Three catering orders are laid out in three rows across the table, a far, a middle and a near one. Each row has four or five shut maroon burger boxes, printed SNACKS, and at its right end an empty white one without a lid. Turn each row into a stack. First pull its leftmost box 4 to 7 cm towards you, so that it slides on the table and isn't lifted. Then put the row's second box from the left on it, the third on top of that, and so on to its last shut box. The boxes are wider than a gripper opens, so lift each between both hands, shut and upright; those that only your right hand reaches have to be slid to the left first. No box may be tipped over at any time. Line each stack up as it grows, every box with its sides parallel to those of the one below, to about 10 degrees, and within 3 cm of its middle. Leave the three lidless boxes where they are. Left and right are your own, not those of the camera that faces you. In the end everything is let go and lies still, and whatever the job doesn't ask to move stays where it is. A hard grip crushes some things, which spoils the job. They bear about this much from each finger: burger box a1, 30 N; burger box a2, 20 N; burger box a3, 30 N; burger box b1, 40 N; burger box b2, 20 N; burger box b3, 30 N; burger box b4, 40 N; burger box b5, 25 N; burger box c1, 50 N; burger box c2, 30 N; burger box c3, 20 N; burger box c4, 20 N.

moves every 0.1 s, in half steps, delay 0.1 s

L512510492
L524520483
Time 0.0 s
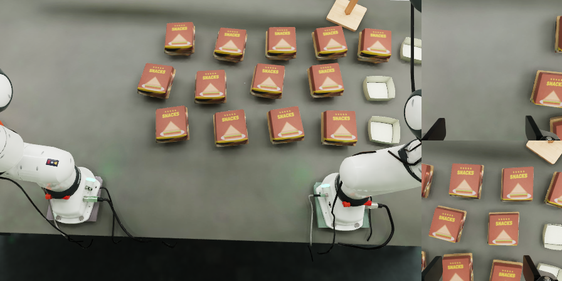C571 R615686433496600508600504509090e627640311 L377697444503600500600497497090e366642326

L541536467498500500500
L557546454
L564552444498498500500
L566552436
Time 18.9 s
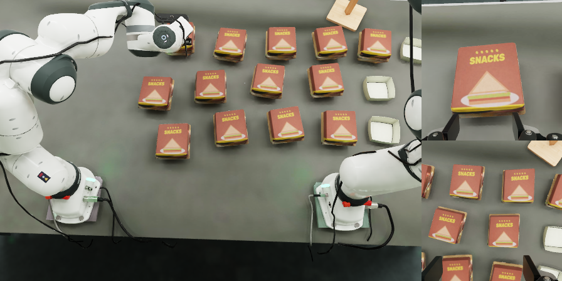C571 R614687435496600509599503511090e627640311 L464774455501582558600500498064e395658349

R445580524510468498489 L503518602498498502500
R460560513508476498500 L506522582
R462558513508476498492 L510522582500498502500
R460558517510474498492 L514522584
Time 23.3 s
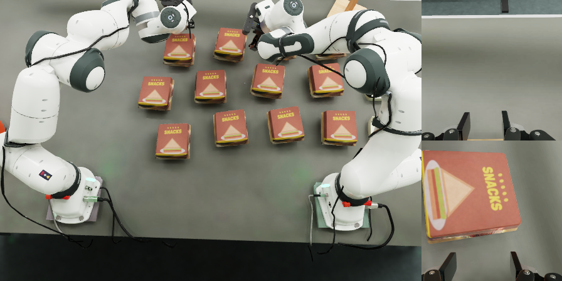C571 R546783463475591534530474592064e610664355 L466786485501581558600499500040e402679367

R492498508 L496470500498502502494
R496500508 L496476498496502502494
R498500506 L496480498496502502494
R500502506 L496480498
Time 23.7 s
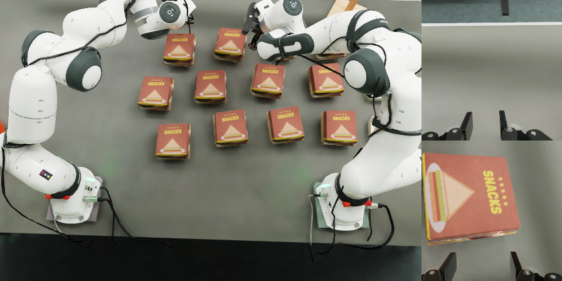C571 R545782464475590534528473592064e610664355 L466781486500581558600500500034e400677366

R500502504 L496478500
L496480500
L496484498
L496490498
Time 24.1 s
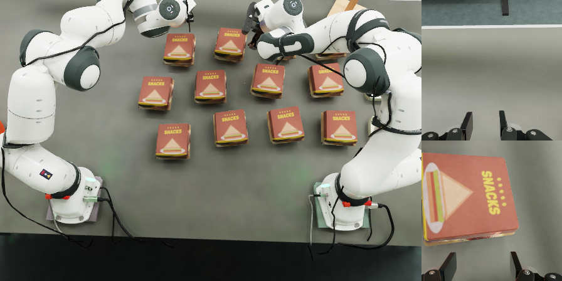C571 R545782464475590535528473592064e610665356 L466779487500582558600500500034e400676366

L498494496
L498496496
L498496496
L496496496
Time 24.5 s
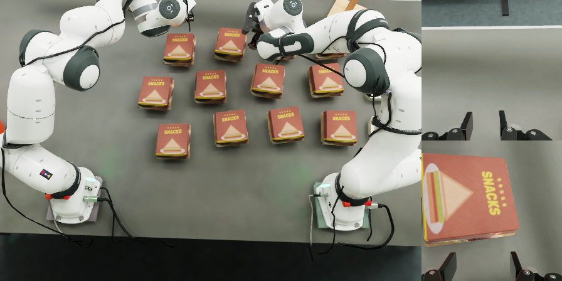C571 R545782464475590535528473592064e610665356 L466778487500582558600500500034e400676366

L496496498
L496498498
hold
hold
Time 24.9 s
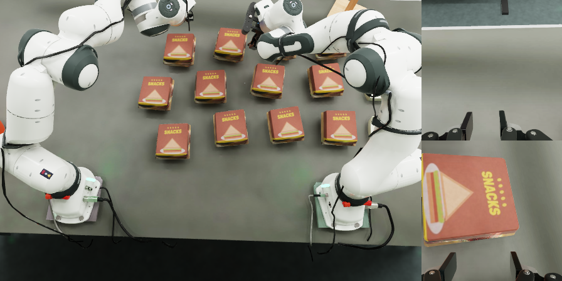C571 R545782464475590535528473592064e610665356 L465778487500582557600500499034e399676366

L500502496
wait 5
Le500498498
L502500498500504500500e500498498
L504500498500506502500e502500498
L508500496498510504500e504500498
L514502496498514506500e506502498
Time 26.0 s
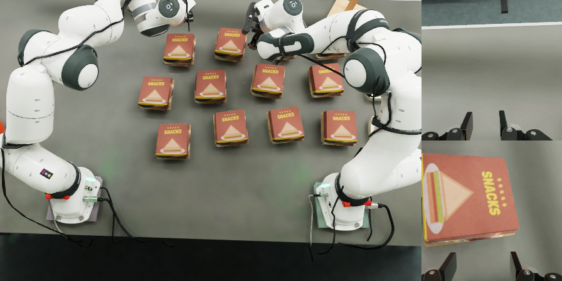C571 R545782464475590535528473592064e610665356 L465778486500583556600501497034e399676366

L518504494496518506500e508504498
L524504493496522508500e510506498
L526506493496526510500e512508498
L528506495496530510500e514510500
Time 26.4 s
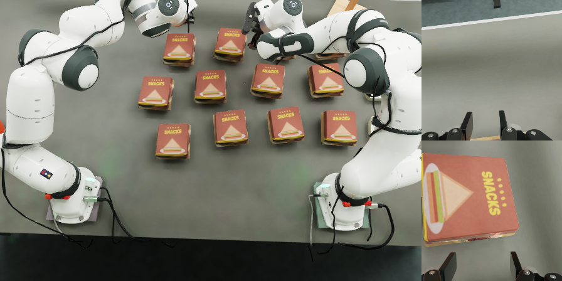C571 R545782464475590535528473592064e610665356 L467779485502584554599505488034e399676366

L532508497496532512500e516512500
L534510499498534512500e518516500
L536510501498538512500e522518501
L540512503498540512500e524522501
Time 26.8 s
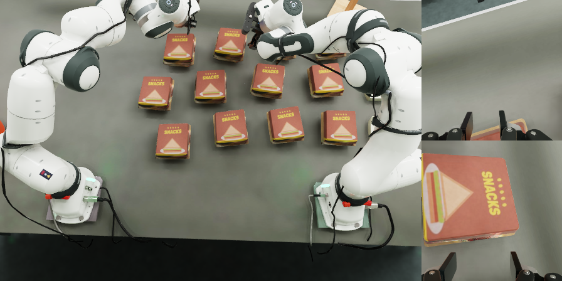C571 R545782464475590535528473592064e610665356 L471779482506587549595510471034e400676365

L542512505500542512500e526524503
L546514509502544512500e526528503
L548514511502546510500e528530505
L552514513504546510500e528534505
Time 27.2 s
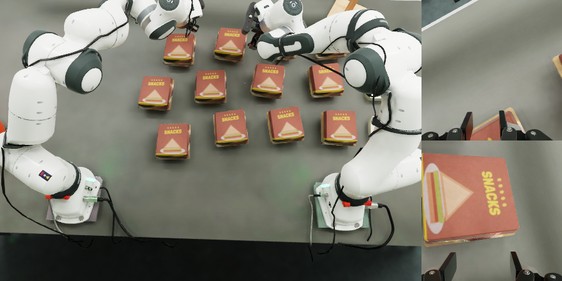C571 R545782464475590535528473592064e610665356 L475780479511589544586514450034e402676364

L552514515506548510500e530536507
L554514515506548510500e530536507
L554514515508548508500e530536505
L554512515508548508500e530536505
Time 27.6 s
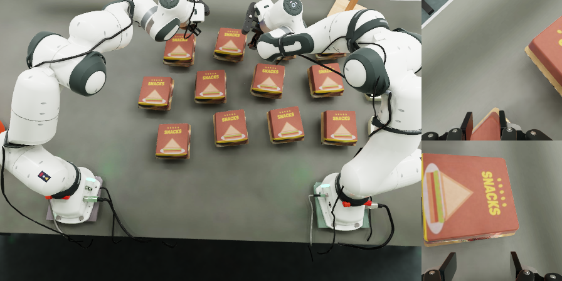C571 R545782464475590535528473592064e610665356 L481781477517590539570517430034e405677364

L554512515510548508500e530536505
L552512515512548508500e530536503
L552510515512548506500e530536503
L550510515514546506500e528536503
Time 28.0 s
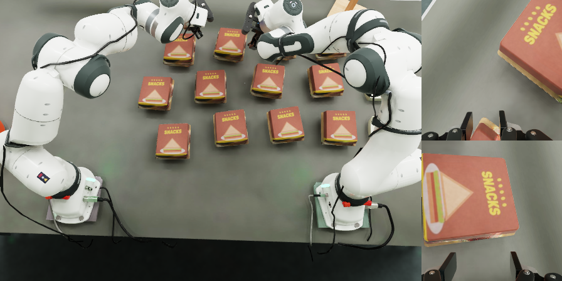C571 R545782464475590535528473592064e610665356 L487782475523591535549520415034e407679363

L548510515514544506500e528534503
L548510515514540504500e528534503
L546508515514538504500e526534503
L544508517516536504500e526534501
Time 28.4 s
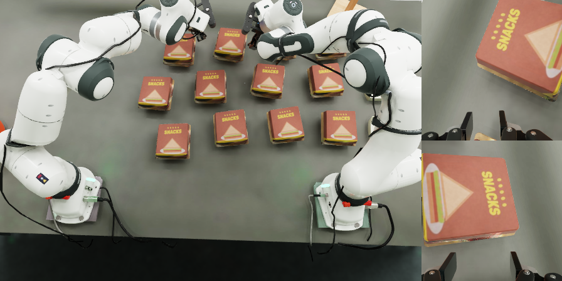C571 R545782464475590535528473592064e610665356 L493783473530590532527524407034e409681363

L542508517516534504500e526534501
L538508517516532502500e524532501
L536508517516528502500e524532501
L533508519514524502500e522532503
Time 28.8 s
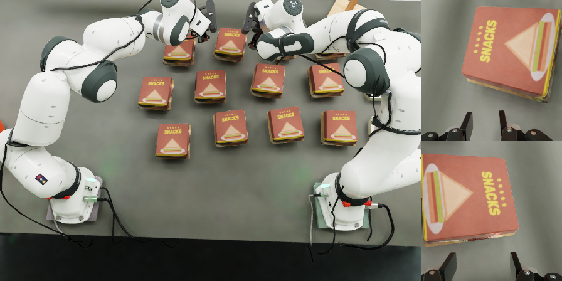C571 R545782464475590535528473592064e610665356 L497783471534589530509528405034e411682362

L531508519514520502500e520530503
L527506521512518502500e518530504
L523506521512514502500e518528504
L519506521510508502500e516526504
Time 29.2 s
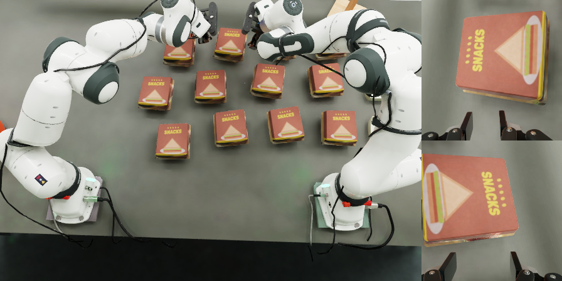C571 R545782464475590535528473592064e610665356 L500783470537588529498532405034e412683362

L517508522508504500500e514526504
L515508522508500500500
L513508524506500500500
L513508524506500500500
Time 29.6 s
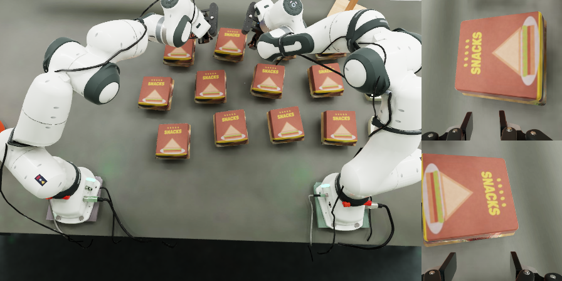C571 R545782464475590535528473592064e610665356 L501783470538588529495533406034e413683362

L513506524506500500500
L513506520506500500500
L510506514
L506504508
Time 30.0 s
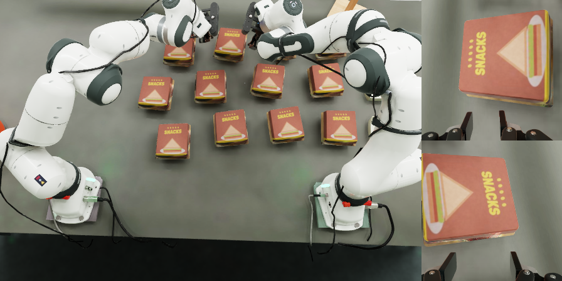C571 R545782464475590535528473592064e610665356 L502784473538587530495535406034e414685362

hold
L498496500
L496494500
L496496498
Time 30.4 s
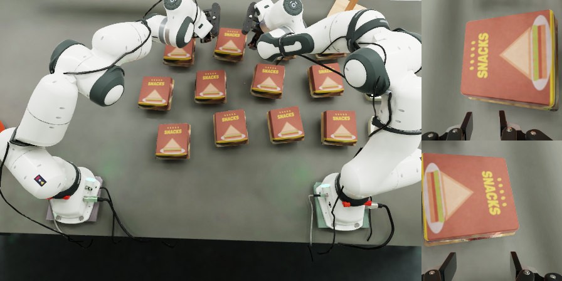C571 R545782464475590535528473592064e610664355 L503784474538587532495536407034e415687362

L496498496
L496498494
L496498494
L496498494
L496498494
L496498494
R498522500 L496516494
R496542500 L494534494
R490570502 L496558494
R484594508 L498576498
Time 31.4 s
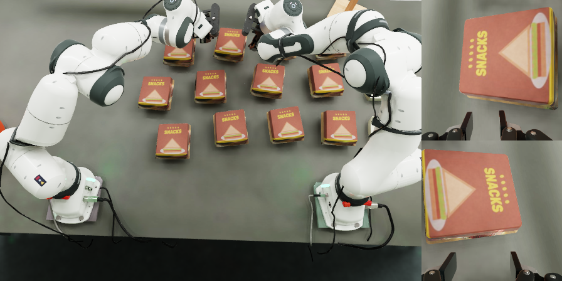C571 R546784463475591534528473592064e609665356 L502786473537587531495535406034e415687362

R478606515 L502586502
R473616521 L508594504
R469618527 L514596506
R459594533 L528574507
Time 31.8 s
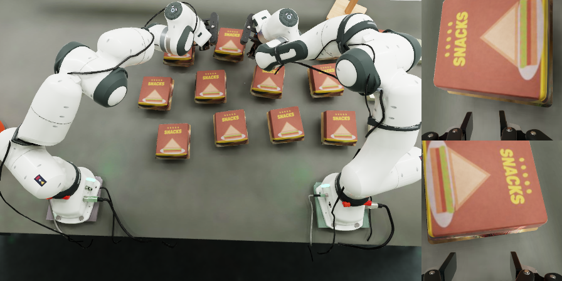C571 R545796461476591533528474592064e607670359 L501798471536588531495534406034e416692364

R453572539 L542554511
R453544539 L546528513
R457526539 L546512513
R469516535 L536506511
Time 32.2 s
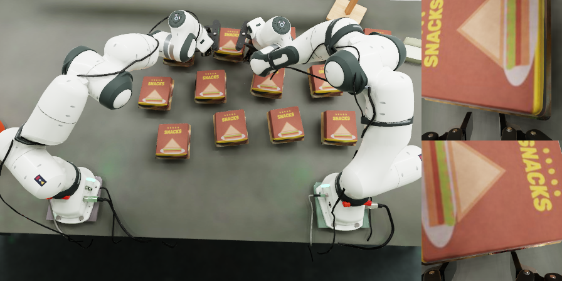C571 R541805462476591533528474592064e603677363 L503805471537588530495535406034e418698365

R479516529 L526506509
R485508524 L518498508
R483498522 L516488506
R483472520 L516462506
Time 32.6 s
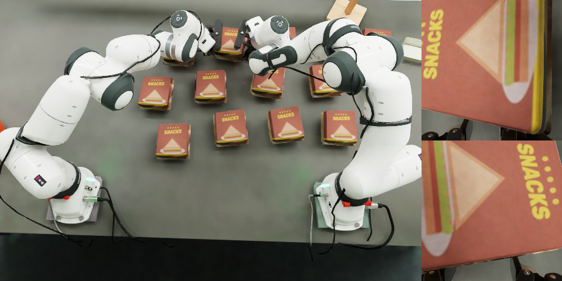C571 R540805463476591534528473592064e602677363 L506805471538587531494536407034e418699365

R482446518 L514438504
R482438516 L514430500
R484436512 L514432494
R484454508 L514454488
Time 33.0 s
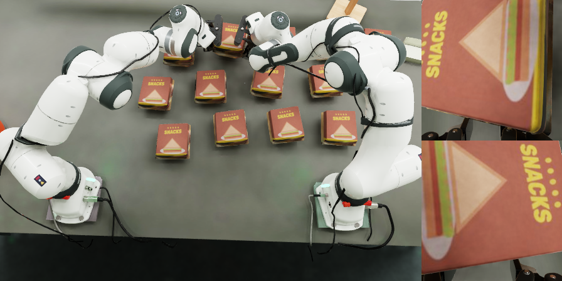C571 R539799465476591534528473592064e603675362 L506798474538587532494537407034e418697365

R482476502 L512480484
R482494500 L512498482
R482502498 L512506482
R482502498 L512504484
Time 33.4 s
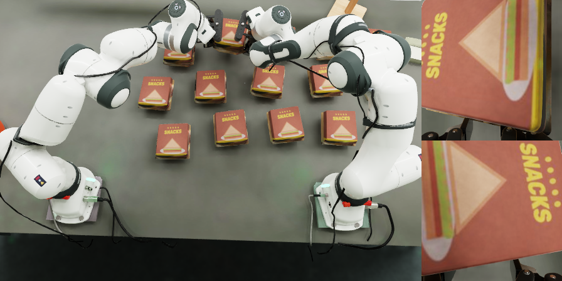C571 R540795466477591535528472592064e603673360 L506793474539587532495537407034e417694364

R480502501 L512502486
R480500503 L510500488
R482500504 L512498490
R482500504 L512496492
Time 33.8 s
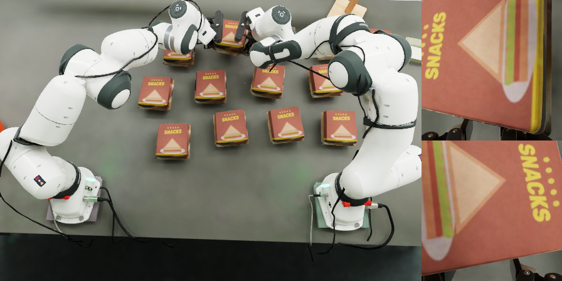C571 R540795465476591534528473592064e604673360 L506794473538587531495536407034e417694364

R482500504 L512496494
R482500504 L512496494
R482500504 L512496494
R482500504 L512494494
R482500504 L512494494
R482500504 L512494494
R482500504 L512494494
R482500504 L512494494
R476486507500498502500 L506480494500498500500
R470472509 L500466494500496502500
R456436511500492502500 L484432494502492504500
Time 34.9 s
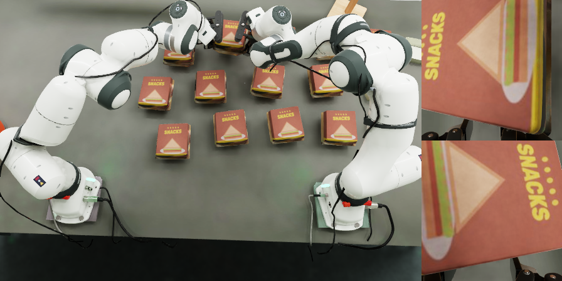C571 R539795465476591534528473592064e604672360 L506794473537587531496535407034e417693363

R442402516500488502500 L470400493502490506500
R416390510500486502500 L444394484502488506500
R396392505502484502500 L423398474500488506500
R382426495502486502500 L411434466500492504500
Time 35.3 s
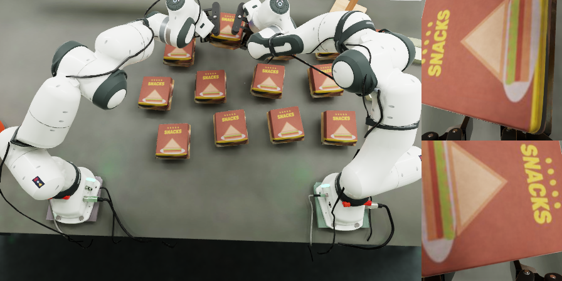C571 R534784467475591533525473593064e605670359 L499782474533588535500537407034e416685359

R378462487502488502500 L407468461
R376490485500492502500 L407490461
R404506493 L435500472
R404514499 L437498480504502500500
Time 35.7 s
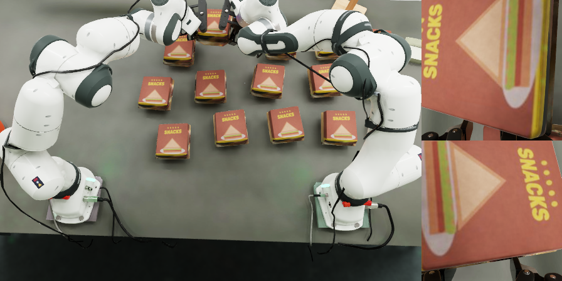C571 R519775464472591532520473594064e601669356 L484776470529590534503535406034e410672354

R404520503 L438494484
R394520503 L428492484504502498500
R408516505 L442490488504504496500
R404516505502496500500 L438488486504504496500
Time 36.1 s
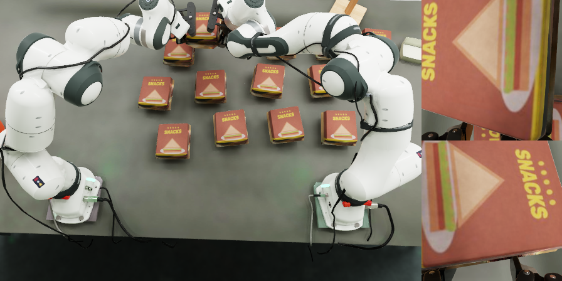C571 R506775461472591531520474595064e595673357 L471777466526590534504535406034e405666352

R400516505 L436488486504504496500
R392516503 L428490484506502496500
R410516506 L446490487506502496500
R410530506 L444504488506504496500
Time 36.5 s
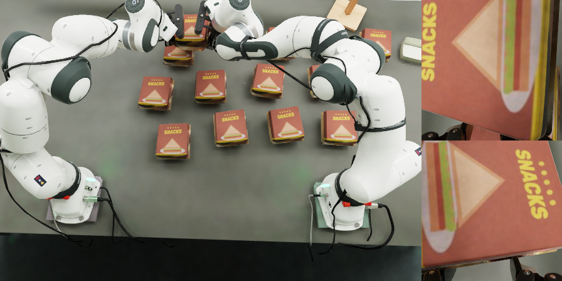C571 R496776459472591530519474595064e590677357 L461778464526590535504535406034e400662351

R410544506 L444516488504504496500
R424542508 L458516493504504496500
R436548512 L472522497504504496500
R452550515 L486524500506504496500
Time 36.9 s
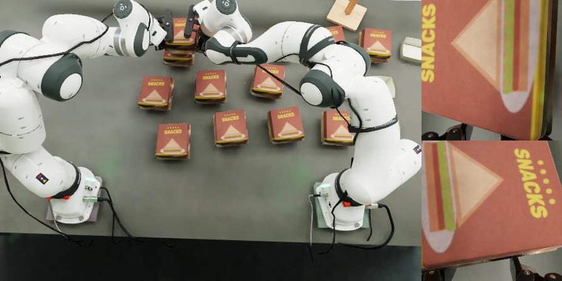C571 R487780457472591530519475595064e585684357 L451781462526590535505535406034e396659351

R466542517 L502516504506504496500
R474534517 L508512506506504496500
R492524516 L500506508504504496500
R506518514 L486504508504504498500
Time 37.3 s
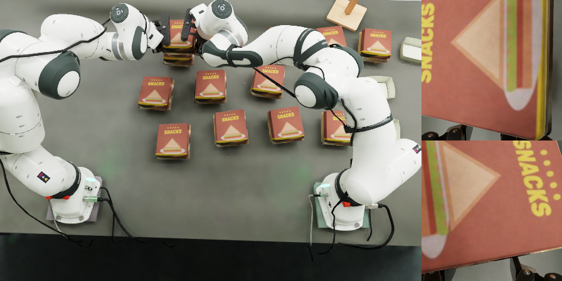C571 R484784457472591530518475595064e583688358 L449783461526590535505535407034e395659352

R534508511 L468492509
R564502510 L452476509
R580500504 L446468509
R602490501 L450440507504504498490
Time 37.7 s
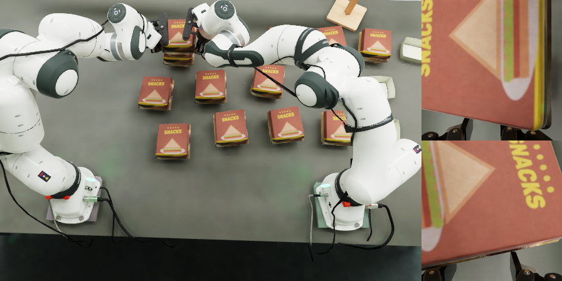C571 R486784459470590532520474594064e584687359 L447783461527590536505536407034e393659352

R612480495500494494500 L458420503502506498490
R618476493500492494500 L468406501500506498491
R622482495498492492500 L480404501502506500500
R624492497498492492500 L488408504506504502500
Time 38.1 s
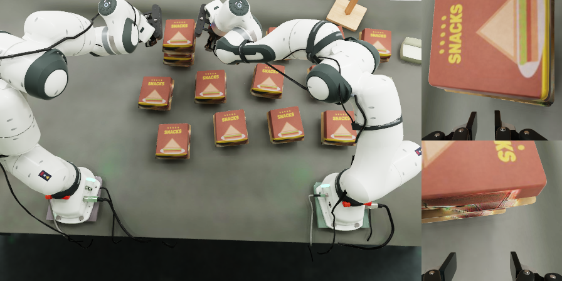C571 R499781461471590532521473594064e591680359 L443773462529589536506536407024e389655348

R622502501498492494500 L496416504508502502500
R594506497498492496500 L498444502506500502500
R592510499496492496500 L516464510510498500500
R594510501496494496500 L532478517516496498500
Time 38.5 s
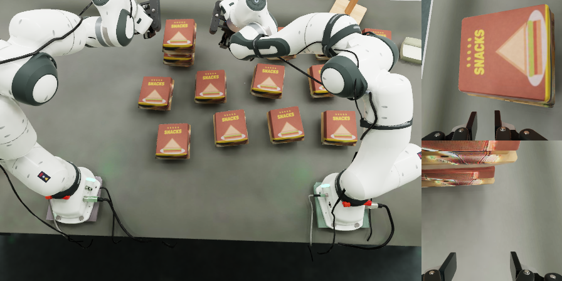C571 R513779463472591531519473594064e598674359 L445761462530587539506538408024e386651342

R604508505496494496500 L549482527522496495500
R588506504496494498500 L539488527520496497500
R592506503496494498500 L549498535524494495500
R594506501496494498500 L557504542528492495500
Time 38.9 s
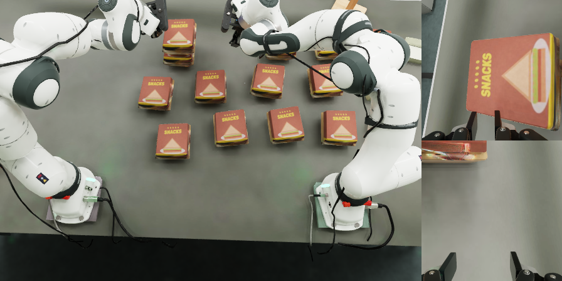C571 R525780466473592530518474595064e604671360 L453757463532583545510545411024e389651341

R602506503496494498500 L569506550532492493500
R588506500498494498500 L557510544526494495500
R592504497 L563508550526494495500
R596506493496496498500 L570502558528492493500
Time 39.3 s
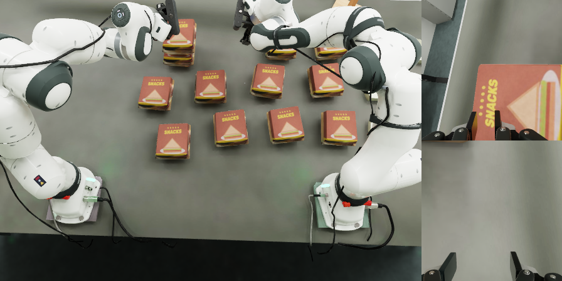C571 R537780468474592529517474595064e610669360 L464757464534576556516554417024e395654342

R604506493496496498500 L580498564532490491500
R590504492496496498500 L568500556528492493500
R594504491496496498500 L570504556528492493500
R596504487496494498500 L572504558528492493500
